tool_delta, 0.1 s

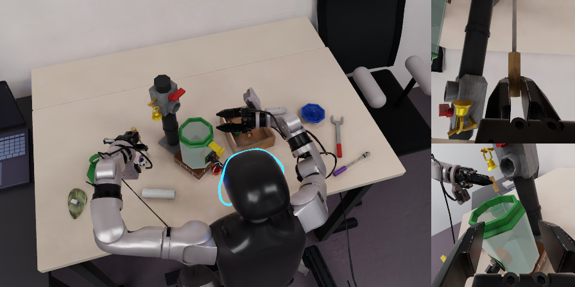R 13 885 627, -100 5 -1, 1 34 94, 59. L -233 882 575, 12 52 84, -99 13 5, 13. Camera 1067, 0 85 53, 100 0 0

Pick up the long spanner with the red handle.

R457518484508489490501 L500500500500500500487
